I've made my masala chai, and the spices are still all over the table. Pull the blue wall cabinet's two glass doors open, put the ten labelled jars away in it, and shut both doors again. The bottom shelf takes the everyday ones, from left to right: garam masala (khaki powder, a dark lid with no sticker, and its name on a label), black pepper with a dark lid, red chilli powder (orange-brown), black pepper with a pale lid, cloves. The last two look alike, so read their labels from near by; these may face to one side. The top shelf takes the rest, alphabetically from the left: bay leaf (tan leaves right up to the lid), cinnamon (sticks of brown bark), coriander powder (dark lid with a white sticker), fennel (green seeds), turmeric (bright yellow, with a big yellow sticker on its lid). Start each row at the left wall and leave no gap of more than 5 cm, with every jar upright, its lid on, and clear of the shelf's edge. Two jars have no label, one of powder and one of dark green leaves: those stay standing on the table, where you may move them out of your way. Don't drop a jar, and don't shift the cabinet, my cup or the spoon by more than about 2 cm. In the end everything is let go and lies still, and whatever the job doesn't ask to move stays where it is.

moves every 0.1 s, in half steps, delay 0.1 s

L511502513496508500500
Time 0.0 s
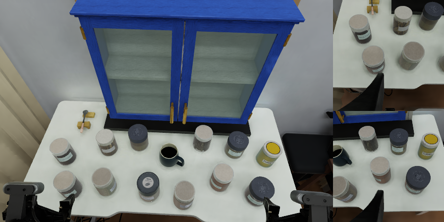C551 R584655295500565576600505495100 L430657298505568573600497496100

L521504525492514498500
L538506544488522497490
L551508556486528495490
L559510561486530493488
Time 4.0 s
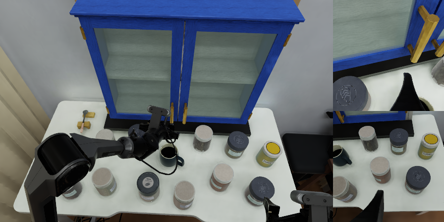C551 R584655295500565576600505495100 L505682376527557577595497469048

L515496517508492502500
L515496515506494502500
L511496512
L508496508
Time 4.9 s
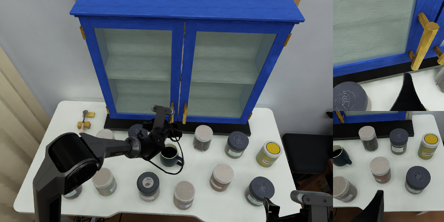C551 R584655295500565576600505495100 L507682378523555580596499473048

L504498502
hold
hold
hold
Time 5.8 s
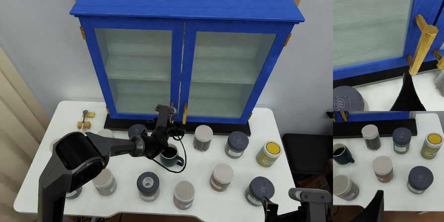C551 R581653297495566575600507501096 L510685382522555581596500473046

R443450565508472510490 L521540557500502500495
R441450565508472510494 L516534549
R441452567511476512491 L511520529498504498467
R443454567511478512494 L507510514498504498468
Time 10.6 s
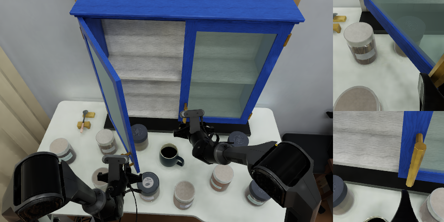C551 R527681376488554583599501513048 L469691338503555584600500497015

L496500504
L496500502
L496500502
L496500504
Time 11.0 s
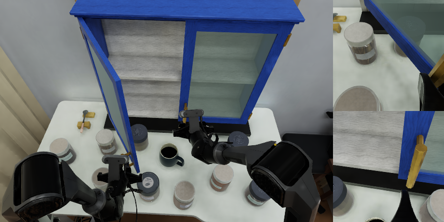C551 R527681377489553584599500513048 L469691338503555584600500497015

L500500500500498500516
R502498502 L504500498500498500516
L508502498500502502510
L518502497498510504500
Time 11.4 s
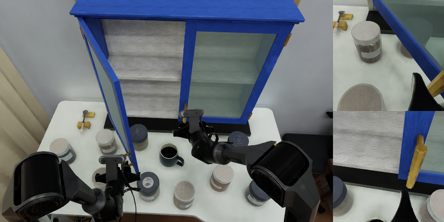C551 R527681377489553584599500513048 L465691338498554584600498504030

L521492477498514504500
L522480459498514506500
L529466439498518506500
L533460430498520506500
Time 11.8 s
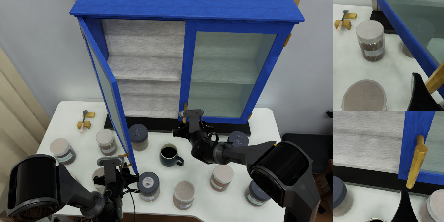C551 R527681377489553584599500513048 L465689334497554584600499505030

L555464435494534506510
L575470442492544508509
R495510514 L596480455494556510515
R491520528 L612484461494562510511
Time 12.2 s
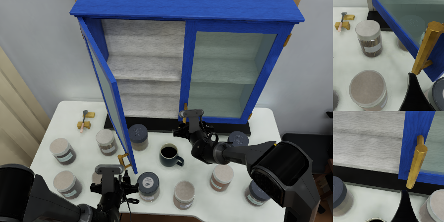C551 R527681377489553584599500513048 L468684326503555584600503494044

R490534541 L624490464495566512521
R490542547 L630492464497570516517
R492542550498500500494 L623502468501564524535
R492540550498498502494 L611512473506558532528
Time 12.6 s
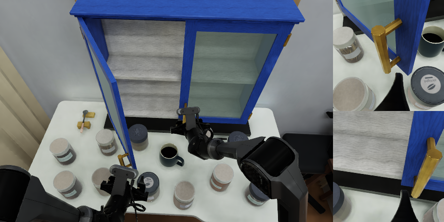C551 R525686385489553584599499513046 L481684323517558580595510472077

R494536544498498502495 L597512485512546539523
R496530536 L592504496516540541510
R497520520498500500468 L583498510518534545505
R498512510498500500468 L571496523520530545500
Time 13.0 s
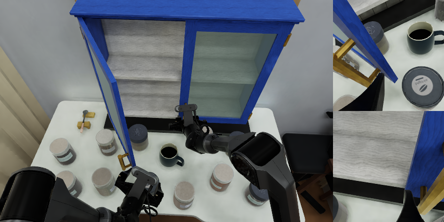C551 R524691391489552584599500513028 L490686324516556581586533461099

R500508502498500500482 L562502531518526545500
R500506500498498500495 L556508537516524543500
R498508500498498500495 L550518548514524537500
R498508500498498500495 L547526556512524531500
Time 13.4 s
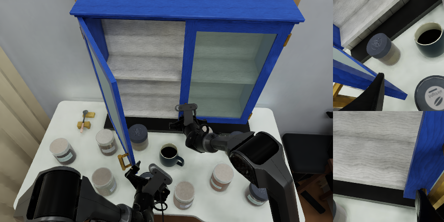C551 R524691391489552584599500513015 L492689331505552585574555461099

R499508480498502500504 L543528556507524520500
R502508462498504500500 L542526550504524510500
R511510437498508500500 L546516530500522504500
R516510419496510500500 L537508514500518502500
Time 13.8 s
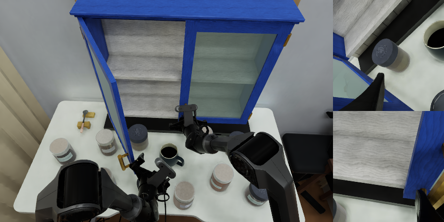C551 R525691388490552585599500511015 L493693340505550587567563460099

R522510411496512500500 L512502495494510500500
R526510411496510500500 L489502485490504496500
R532510412498510500500 L463504476488500497500
R534510412498508500500 L444504469486496499500
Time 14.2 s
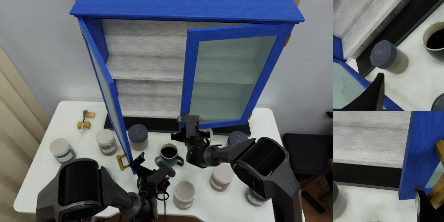C551 R528691375494552585600500507015 L491693339505552585569560459099

R540510414498508500500 L434512467486498505500
R544510416496508500500 L432516465487502511500
R550510417496508500500 L438520467487506515500
R554510419496510500500 L444522467487508515500
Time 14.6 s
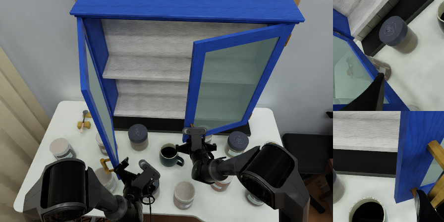C551 R533691363497552585600500504015 L475695334496556583568562461099

R558510421498512500500 L447520471486504507500
R562510423498514500500 L447516473486498501500
R569510427496514500500 L443512479488490497500
R571510430496516500500 L443510485488484495500
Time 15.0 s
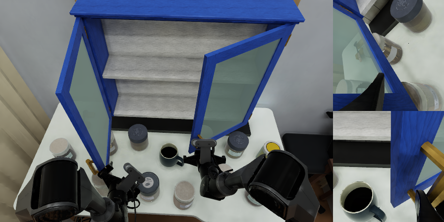C551 R540691352501552585600500499015 L462696331488558580569563464099

R575508434496516500500 L442508493488480495500
R579508436498516500500 L442508499490478494500
R585508440498516500500 L440508507490478496500
R587506444498516500500 L442508511490478496500
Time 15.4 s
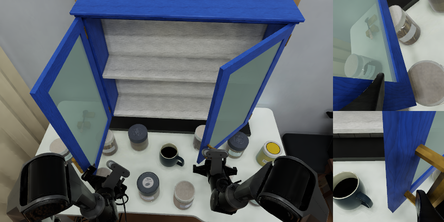C551 R549691343505552585600500494014 L447696332473560575576561478099

R592506447498514500500 L443508517490480498500
R596506449498514500500 L445508523490482498500
R574506464498514500500 L447506529490486498500
R553506477498514500500 L454506536492490496500
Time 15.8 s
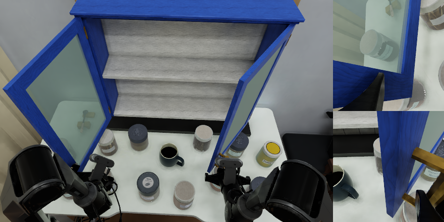C551 R559691336506552585600500493015 L432696335457561566579560495099

R539506486498512500500 L458506544492492496500
R535506488496512500500 L460504550494494494500
R535506488496512500500 L465502558496498494500
R536506490496512500500 L469500566498502492500
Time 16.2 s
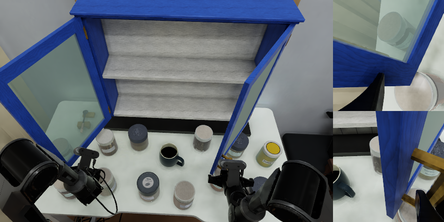C551 R560691336507552585600500492015 L419696338448563557580560507099

R532506490498510500500 L470498574498506496500
R526504495498510500500 L468498578496510500500
R520504497498508502500 L468496582496514504500
R516504497498508500500 L468496584496518506500
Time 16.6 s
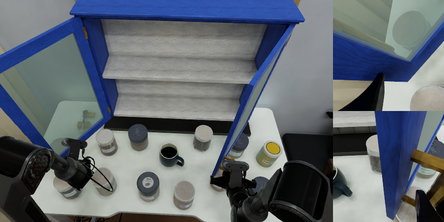C551 R561691335507552585600500491015 L408696346444564553580559514099

R516504497498508500500 L489498567496520504500
R516504499498508500500 L495498568498522504500
R516504499498508500500 L497498568498522504500
R516504499498508500500 L498498572498522504500
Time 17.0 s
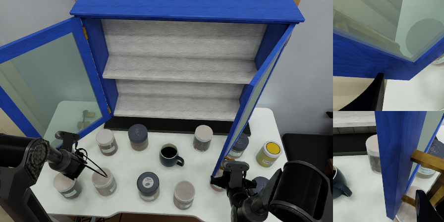C551 R561691335508552585600500491015 L401696352442562552578560515099

R516504499498508500500 L509498560498522502500
R516504499498508500500 L513498557498522502500
R516504499498508500500 L515498555498522500500
R516504499498508500500 L515498557498522500500
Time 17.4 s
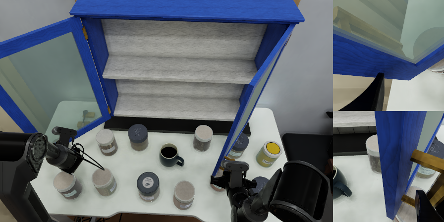C551 R561691335508552585600500491015 L397696356441561552578561517099

R516504499498508500500 L519498555498522502500
R516504499498508500500 L521498551498522502500
R516504499498508500500 L520498549498522502500
R516504499498508500500 L521496551498522502500
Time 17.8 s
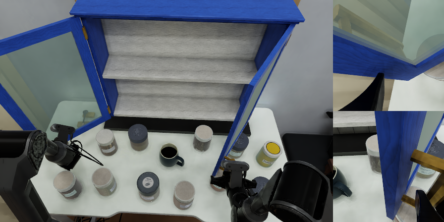C551 R561691335508552585600500491015 L395696359440561553577561517099

R516504499498508500500 L521496551498522502500
R516504499498508500500 L522496547498522500500
R516504499498508500500 L526496541496524500500
R516504499498508500500 L528496537496524502500
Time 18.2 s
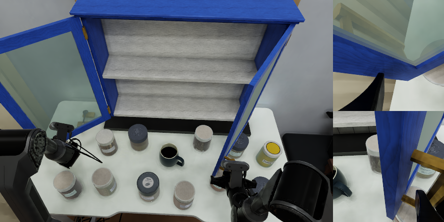C551 R561691335508552585600500491015 L394696361441561553578560518099

R516504499498508500500 L530496537496522502500
R516504499498508500500 L530496537496522502500
R516504499498508500500 L530496537496522502500
R516504499498508500500 L525496529498520502500
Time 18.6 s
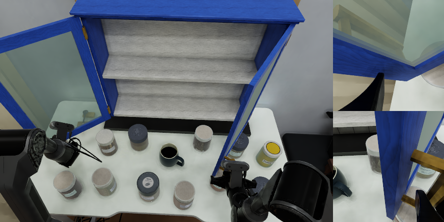C551 R561691335508552585600500491015 L395696363442561554578561515099

R516504499498508500500 L521498521498514500500
R516504499498508500500 L513500511498508500500
R516504499498508500500 L506500504
R516504499498508500500
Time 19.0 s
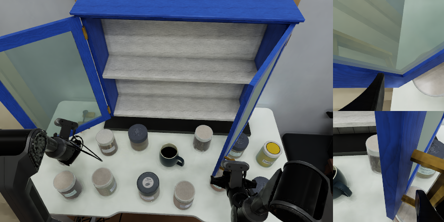C551 R561691335508552585600500491015 L397696366446561558578561509099

R516504499498508500500 L498502496
R516504499498508500500 L498502496
R516504499498508500500 L498502496
R516504499498508500500 L498502496
R516504499498508500500 L500502496
R516504499498508500500
R516504499498508500500
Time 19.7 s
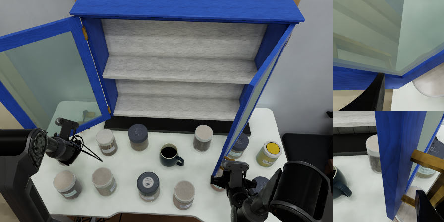C551 R561691335508552585600500491015 L397696366446561558579561509099

R516504499498508500500
R516504499498508500500
R516504499498508500500
R516504499498508500500
R508504500500504500516 L498500496
R500504498500502500516 L498498498
R496502498500500500510 L498498498
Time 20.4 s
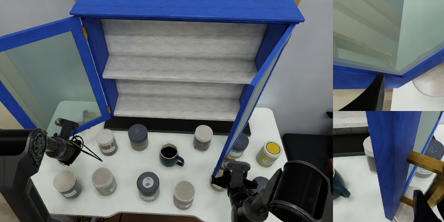C551 R564691335511553584599501487029 L397696365446561558579561509099

R486500501500494498500
R481492487500492496500
R479484473500492496500
R476472457502490494500
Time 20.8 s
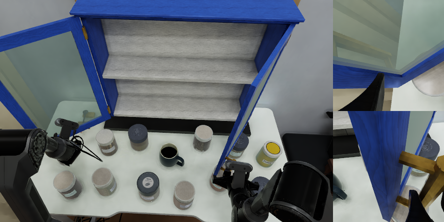C551 R564691333512552584599501485030 L397696365446561558579561509099

R473466445502488494500
R457468446498482492505
R442472451496476492505
R422482466496466490511
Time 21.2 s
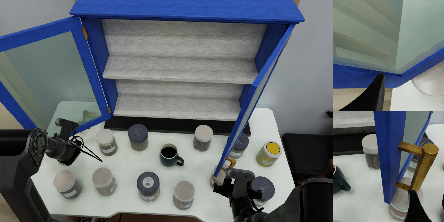C551 R562686324511553584599498488034 L397696365446561557579561509099

R403488477498460490508
R391494487498458490512
R385498490497456488509
R386500494499456484517
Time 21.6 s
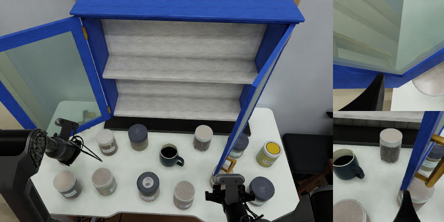C551 R551685321502554584600493502050 L397696365446561558579561509099

R382500496501452480513
R390498507503456474528
R399496517504458468523
R413496526506462462523
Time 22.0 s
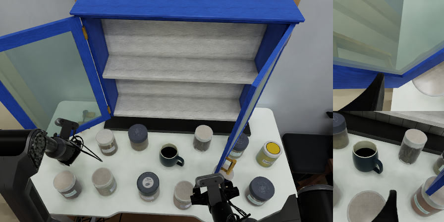C551 R538686322494555583596481519083 L397696365446561558579561509099

R426498534508464458513
R434504535508468456510
R438506533508470456505
R452508536510480461500
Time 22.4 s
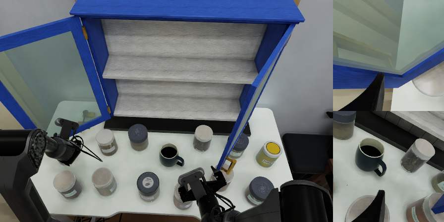C551 R532687328497554584587460529099 L397696365446561558579561509099

R468508542512490465500
R489514553513496475500
R501518562513498481500
R503520558510496490500
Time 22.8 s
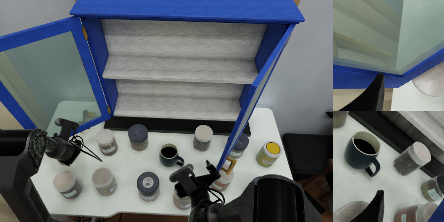C551 R534692335507552585579445527099 L397696365446561558579561509099

R497518554508492496500
R482508537506488500500
R475500521506488502500
R504498498500496502500
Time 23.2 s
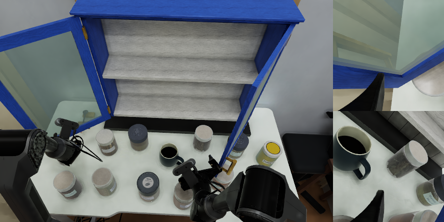C551 R535695340508550586578444526099 L397696365446561558579561509099

R533498480496504502500
R541498476494506502500
R555502469490510500500
R562506467488510497500
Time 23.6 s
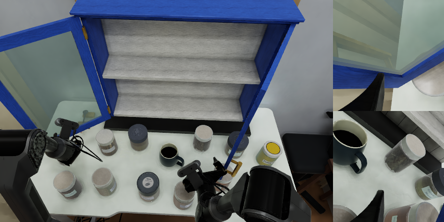C551 R542695337511553584580445524099 L397696365446561558579561509099

R564508463486510495500
R564514463484506491500
R562516465481502489500
R563514469484506491500
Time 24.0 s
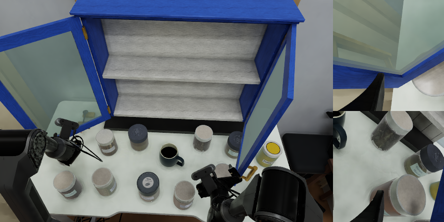C551 R556697331521559578580443522099 L397696365446561558579561509099

R565508475486510497500
R565502483490518502500
R568498489492524508500
R568498497494528508500
